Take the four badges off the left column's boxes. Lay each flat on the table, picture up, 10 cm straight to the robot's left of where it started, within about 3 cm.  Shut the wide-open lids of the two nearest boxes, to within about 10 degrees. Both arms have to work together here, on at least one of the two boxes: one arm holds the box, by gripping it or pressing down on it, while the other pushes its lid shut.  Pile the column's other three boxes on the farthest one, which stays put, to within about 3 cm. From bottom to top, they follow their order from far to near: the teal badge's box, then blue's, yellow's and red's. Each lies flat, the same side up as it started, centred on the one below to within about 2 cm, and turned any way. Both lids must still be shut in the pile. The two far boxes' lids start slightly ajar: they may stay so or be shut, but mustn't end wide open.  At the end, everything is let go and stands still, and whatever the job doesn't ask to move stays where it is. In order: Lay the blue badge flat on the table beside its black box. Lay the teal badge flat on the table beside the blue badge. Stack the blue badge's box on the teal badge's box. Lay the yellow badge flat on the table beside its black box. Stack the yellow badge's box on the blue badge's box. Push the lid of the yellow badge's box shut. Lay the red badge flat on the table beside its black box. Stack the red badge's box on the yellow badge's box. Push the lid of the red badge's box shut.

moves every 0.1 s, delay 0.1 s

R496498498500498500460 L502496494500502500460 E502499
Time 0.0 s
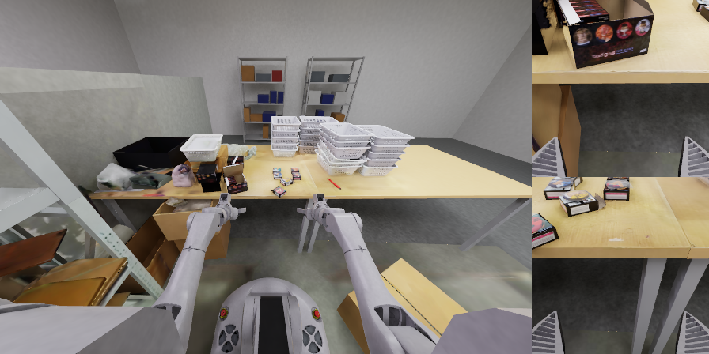C533 R565663409500563578600500500119e555604261 L456662409503563577600497499119e438604260 E500533

R492496495499495500460 L505492488500505500460
R486496491498491499471 L509489477499508500479
R483494488498489499495 L511486471499511501500
R486495489499490499500 L509488473500510501500
R485495488498490499500 L508488472500509501500
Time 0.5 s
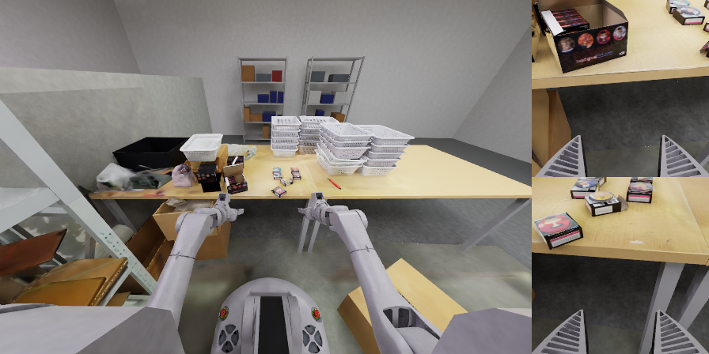C533 R558659406489564576599499515069e560605260 L460655400513563577599498485077e432604255 E500533

R482494487498488500500 L510486469499511501500
R482492488498488499500 L511485467499512501500
R490495492499493499500 L505492478499507501500
R489494493499492499500 L504492478499507501500
R483492489499489500500 L510486473499510500500
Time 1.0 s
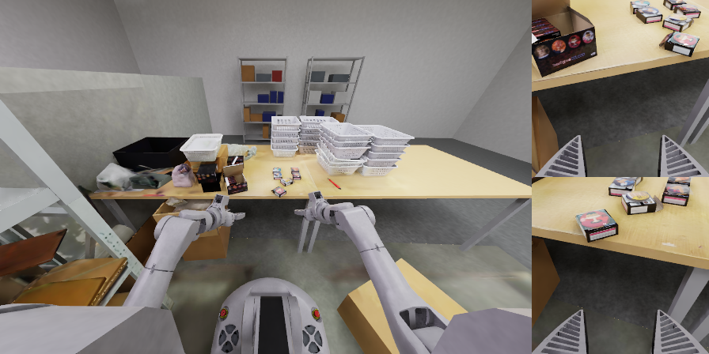C533 R551657401478566572595499530069e568605259 L465648388524563574595498470077e423602248 E500533

R483490489499488499500 L509483469500511501500
R489494493499492499500 L505490479500507501500
R489493494499492499500 L506492478499507501500
R483492490498489499500 L510487472499510500500
R483490489498488499500 L510483469500511501500
